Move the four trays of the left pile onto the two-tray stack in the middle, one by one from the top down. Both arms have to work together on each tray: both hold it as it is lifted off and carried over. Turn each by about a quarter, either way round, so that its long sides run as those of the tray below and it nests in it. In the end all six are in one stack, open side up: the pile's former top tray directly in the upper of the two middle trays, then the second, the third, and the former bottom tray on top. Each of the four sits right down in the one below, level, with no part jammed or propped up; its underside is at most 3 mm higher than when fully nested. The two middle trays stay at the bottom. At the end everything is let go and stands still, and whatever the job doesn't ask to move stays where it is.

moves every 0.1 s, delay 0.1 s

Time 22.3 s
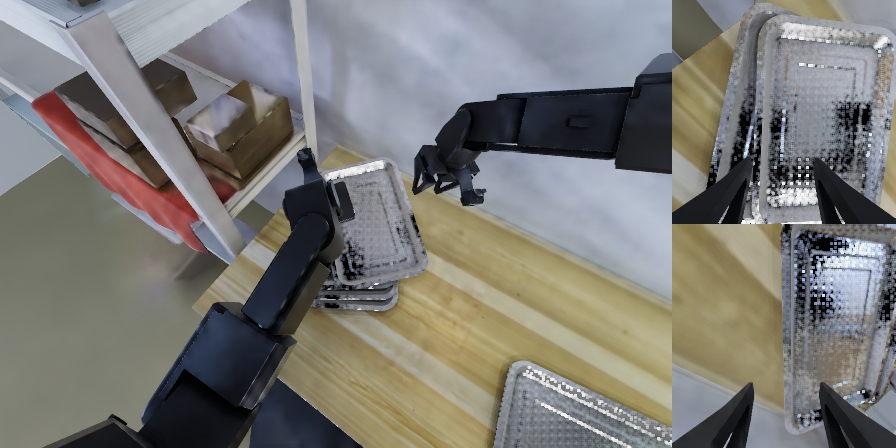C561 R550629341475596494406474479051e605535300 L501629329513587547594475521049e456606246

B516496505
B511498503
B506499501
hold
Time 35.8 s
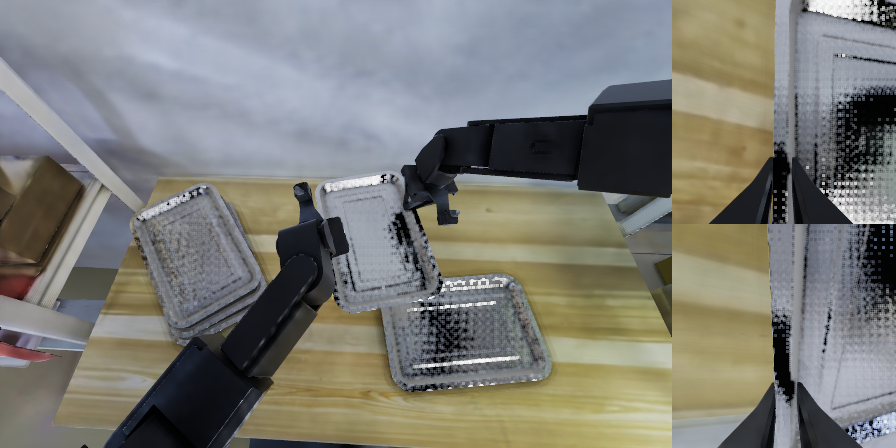C561 R543639337475597495405474482015e599542301 L499638317515588546595475518014e448608237

B495496481
B495496481
B495496480
B495496480
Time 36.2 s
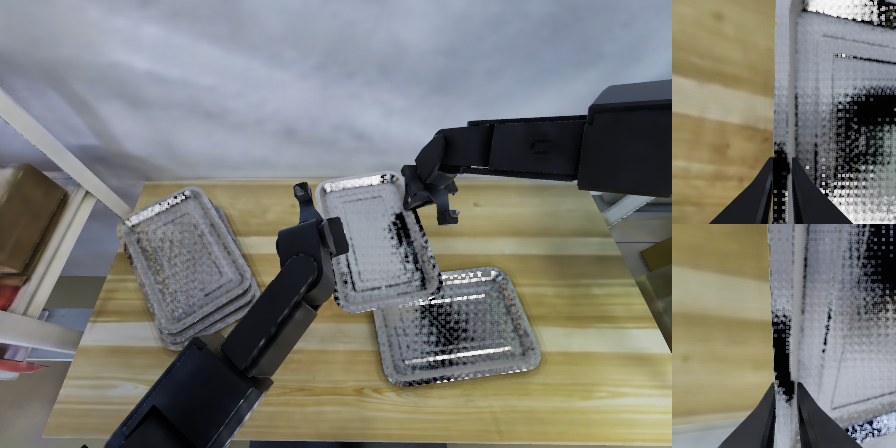C561 R543639337475597495405474482015e599542301 L499638317515588546595475518014e448608237

B495496480
B495496481
B496497486
B497498492
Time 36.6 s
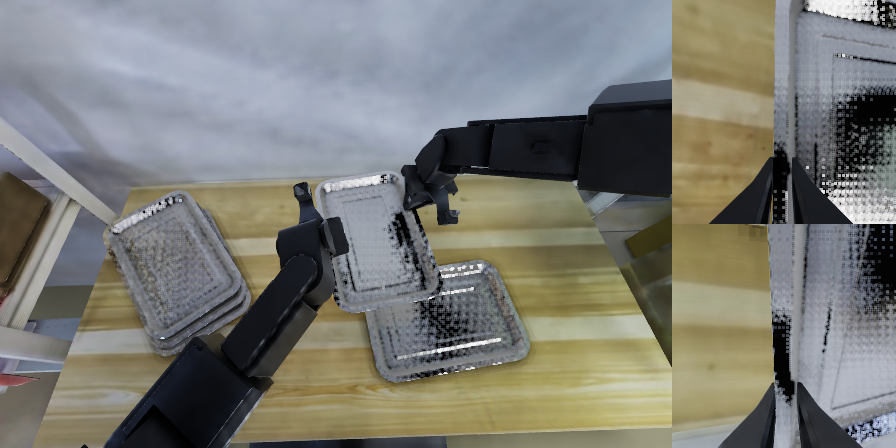C561 R543639337475597495405474482015e599542301 L499638317515588546595475518014e447608237

hold
hold
hold
hold
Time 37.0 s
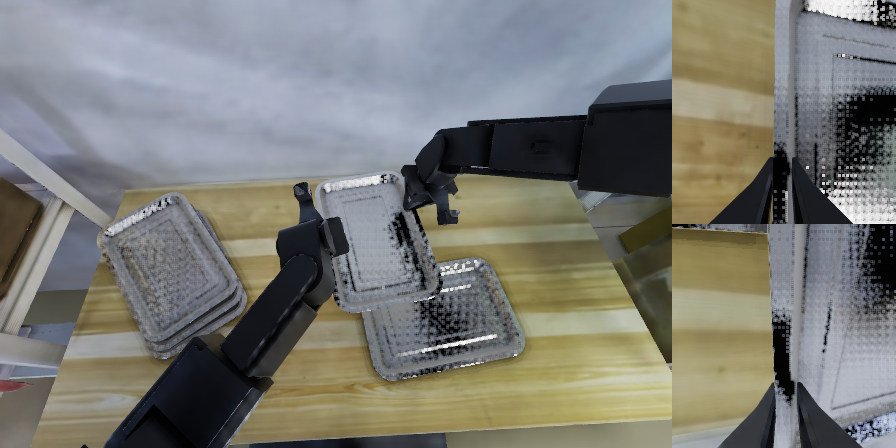C561 R543639337475597495405474482015e600542301 L499638317515588546595475518014e447608237

R504499495500503499490 L502500500500503500490
R508499490500506500490 L504500500500506501490
R512500482500510501490 L507500499499509500490
R515500479500513501490 L509501499499512500490
R515501476499513501490 L510500500499514500490
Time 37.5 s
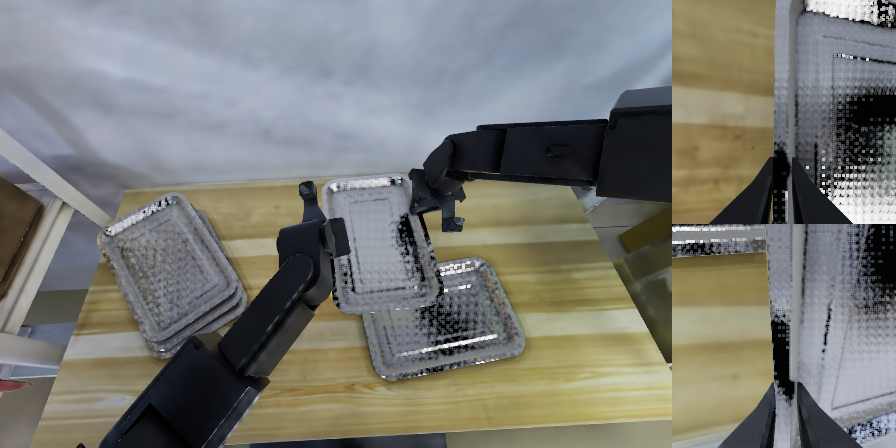C561 R546638333475597498403475492016e605542298 L501637317519587545596475509014e446607238

R516501475499514501490 L511500500499515500490
R515501474500515501490 L512500501500515501490
R516501473500515501490 L514500500500515500490
R515501473499514501490 L515501499499515500490
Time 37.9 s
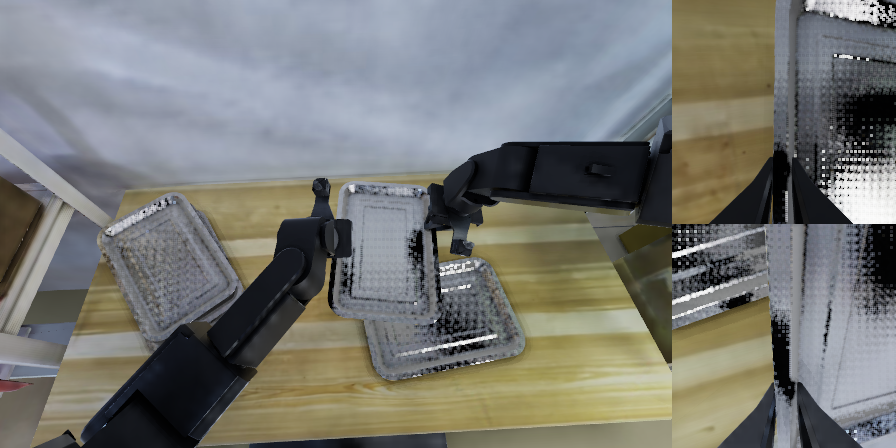C561 R553639324475597503404475513016e615545291 L505638317528587540596475489014e441605242

R514500474500514501490 L514500500499515501490
R513500474500515501490 L515500501500515500490
R512501473500515501490 L516501499500515500490
R511502473499514501490 L517502498499515501490
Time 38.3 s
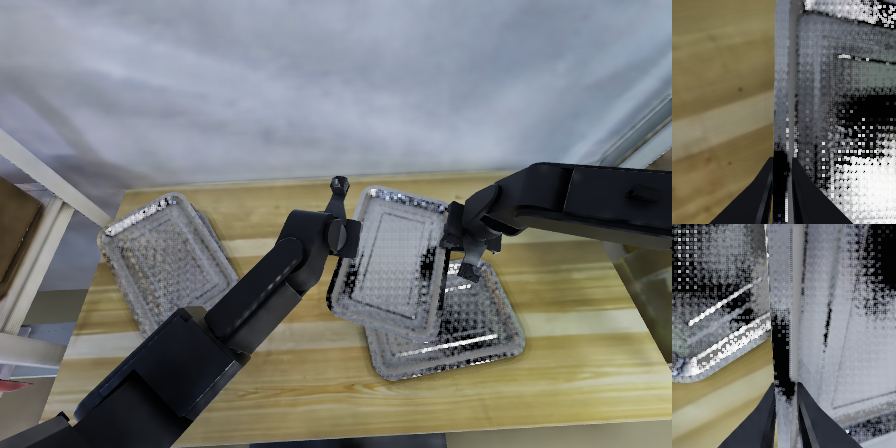C561 R559639313477597509409475533015e624549281 L511638317536587533591475468014e439603247

R511501474499514501490 L517502499499515501490
R511502474500515501490 L517503500500515500490
R510504472500515501490 L518504498500515500490
R509505473499514500490 L519505496499515501490
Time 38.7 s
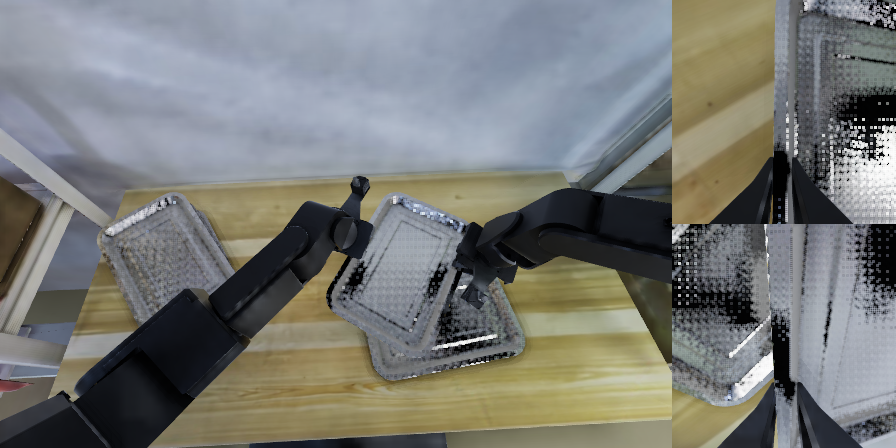C561 R564640302479597514418475552015e631553270 L518639316542587525583475450014e438601254

R509504475499514500490 L519504498499515501490
R509504475500515500490 L521505498500515501490
R511505473500515500490 L523506496500515500490
R510506472499515500490 L524507494499515500490
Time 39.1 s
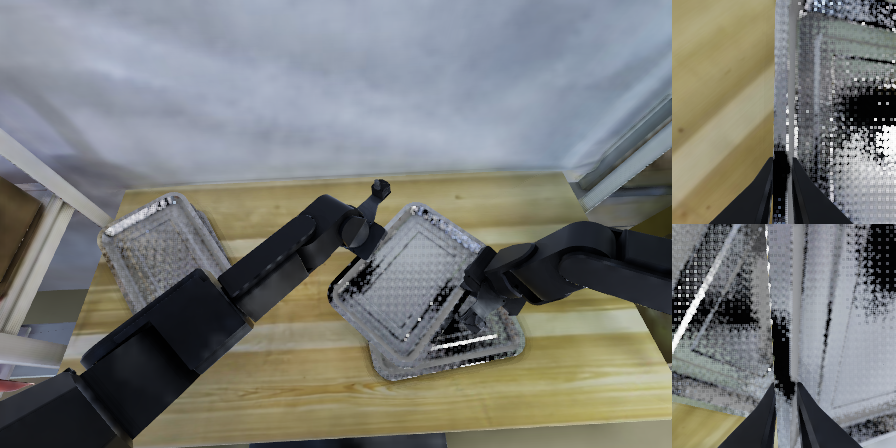C561 R567642292482597518431474568015e635558259 L524641315546588516570476433014e440598260

R509506474499515500490 L523506495499515501490
R508506476499515500490 L524506496499515501490
R508505475499515500490 L525506494499515500490
R507506475500514500490 L525506493499514501490e522494515
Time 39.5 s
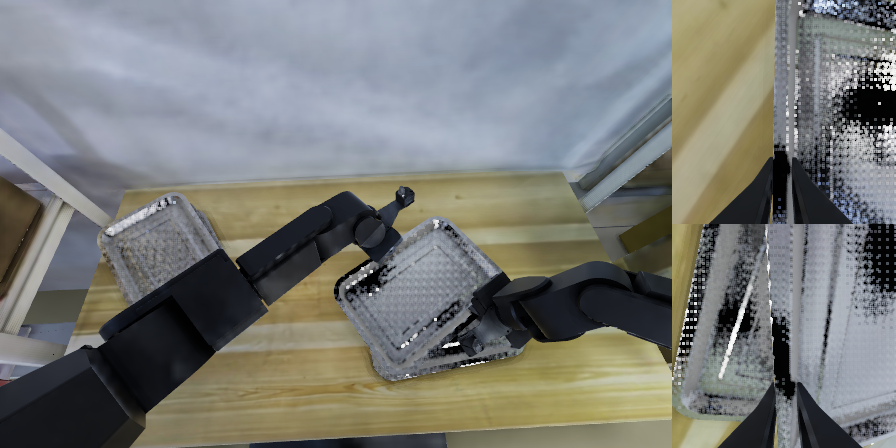C561 R569645282486597521447475581015e638560250 L533643314548588505554475420014e444595267

R507506475499514500490 L525507492499514501490
R506506476499515500490 L526506493499515500490
R505506479500515499490 L525505494500515500490
R504503487499508499490 L516503496500508501490
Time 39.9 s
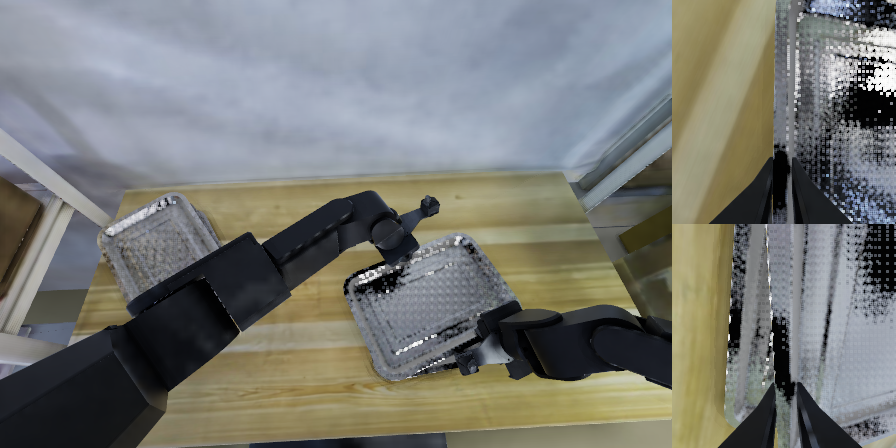C561 R570647272490597524466474590015e639562242 L542646311548587495536475410014e452592273

R504504488499507500490 L513504494499506501490
R503504487499509500490 L514503494499508500490
R503504487499507500490 L514503494499508501490
R503505492500505500490 L511503497500506501490
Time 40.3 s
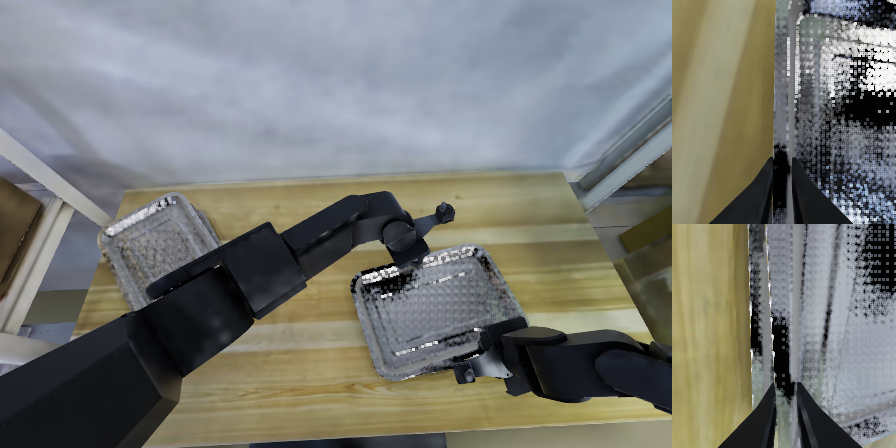C561 R571648267493597524476475594015e640563237 L547648309547588489526475407014e457590277

R503505493500505499490 L510504498500505501490
R502505493499504499490 L509504497500504501490
R501507497 L505505499
R502509499 L502506500
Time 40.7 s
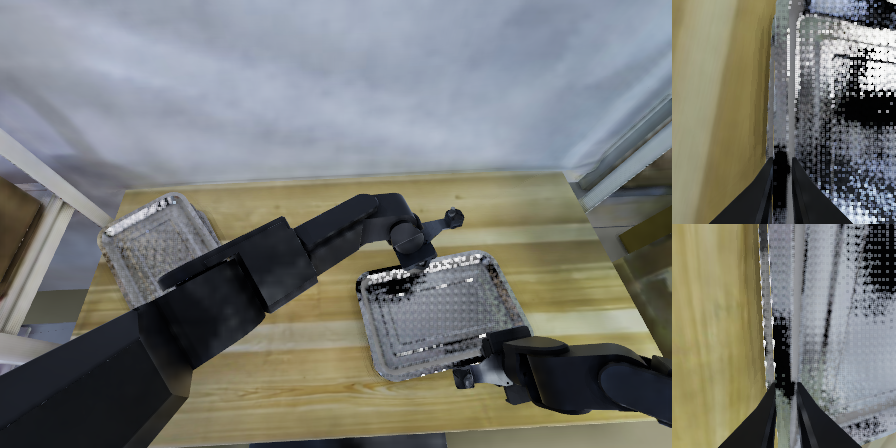C561 R572650265495597524481475595015e640564235 L550649308547587486520474406014e461588279

R501511499500502500490 L501507501
R499510499 L501507501e504493507
R498507499 L500505501e503494507
R498505500 L498502501
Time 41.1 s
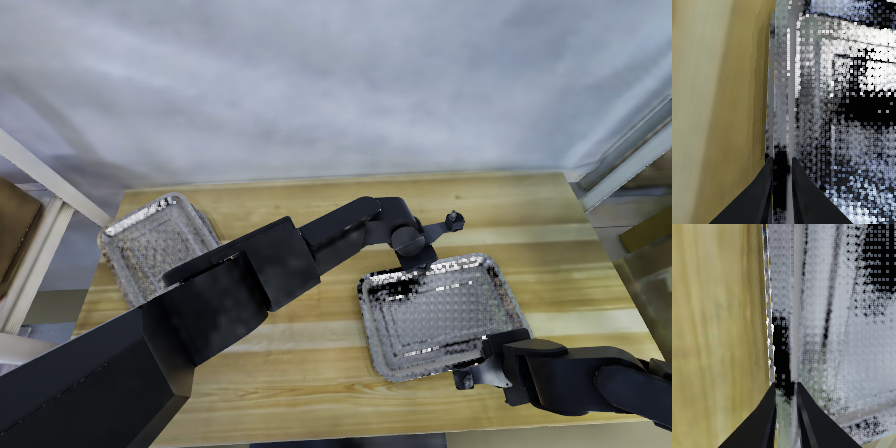C561 R572652264495597524482475595015e639565235 L551651308547587486519474405014e462588280

R499504500
R498504500
R498504500
R498503500
hold
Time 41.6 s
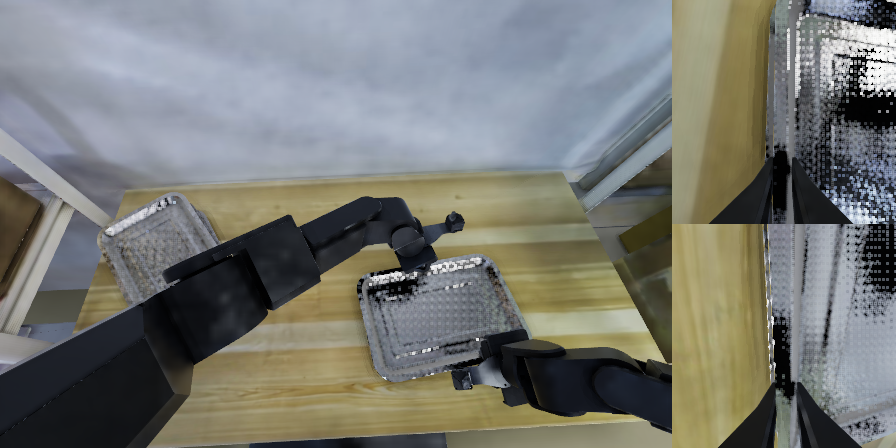C561 R572652264495597524482475595015e639565235 L551652307546588486519475405014e462587281

L501498502
L501498501
hold
hold
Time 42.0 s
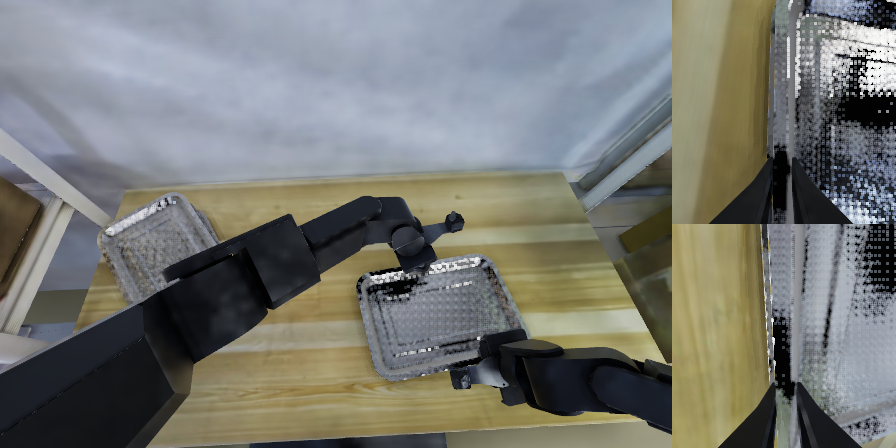C561 R572653264495597524482475595015e639566234 L550652308546588486519475405014e462587281

hold
R502501501500501499490 L503500501500501499490
R503503501 L505501502500501498490
R503505500 L504504502
R503507500500501499490 L504505500
R502507499 L503505500
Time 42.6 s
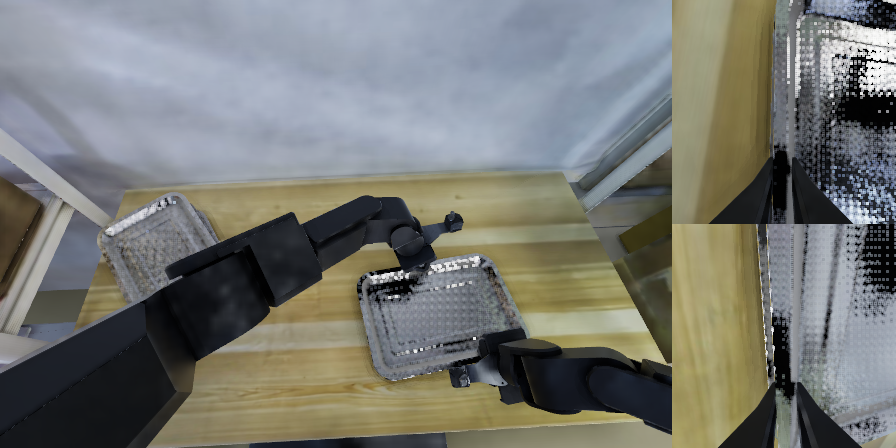C561 R572654265495597525483475595015e638566234 L551653308547587486519474405014e463586281

R502507499 L503505499
R503504499 L503502500
R503502499 L503500500
R502499500500500499534 L503497500501501499535
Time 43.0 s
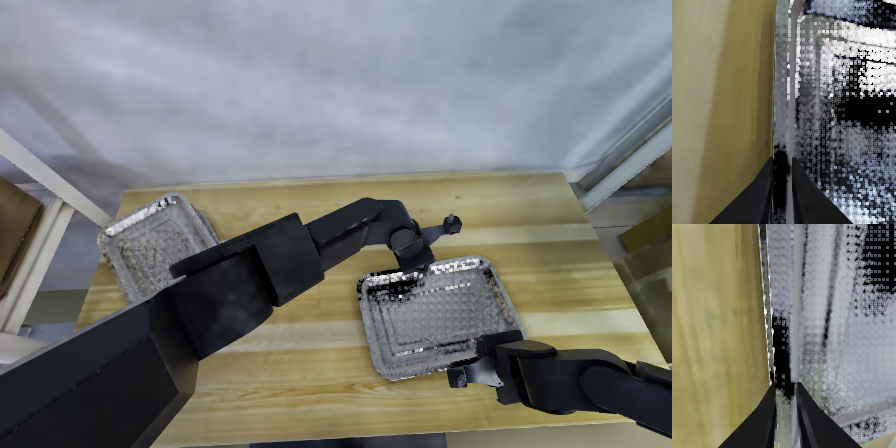C561 R572656265495597525483475595015e638568234 L551655308547587486519474405014e464586282

R502498499500500499534 L503496499501501499535
R501496499500499500528 L502495499501501500528
R501494499500499500508 L501494499500501500508e498496504
R502485499 L502484499e494496504
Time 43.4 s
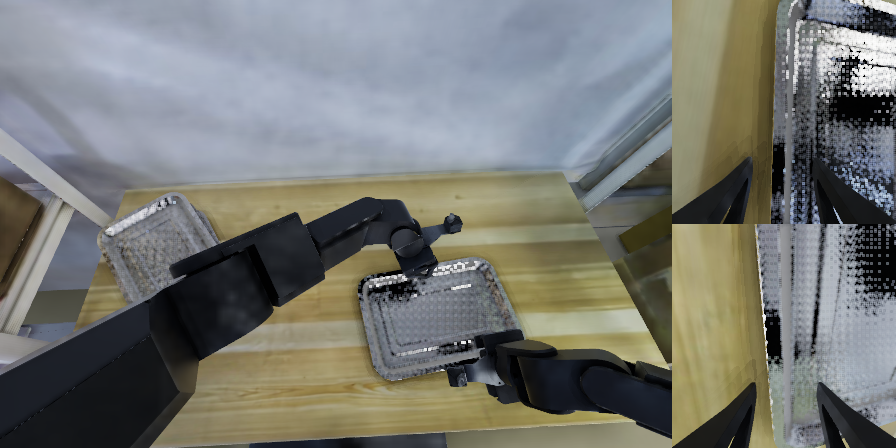C561 R572656265496597525484474595047e638567234 L551655308547587486519474405047e464586282

R502475499 L500476501
R499464503499496500500 L496465502501498499500
R501458508499493499500 L489460504501494500500
R496463522501490499500 L484466504500491499500
